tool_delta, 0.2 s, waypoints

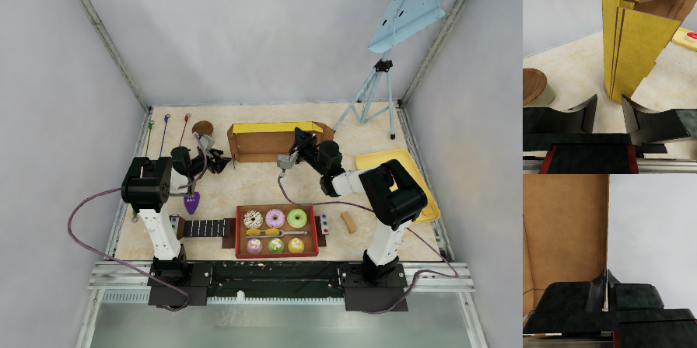R 89 779 614, -63 6 77, -2 -100 6, 3. L -180 892 595, 72 17 67, 69 -10 -72, 48. Camera 960, -4 87 50, 100 4 0

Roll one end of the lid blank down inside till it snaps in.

R502495499502501500497 L519507497497504506501
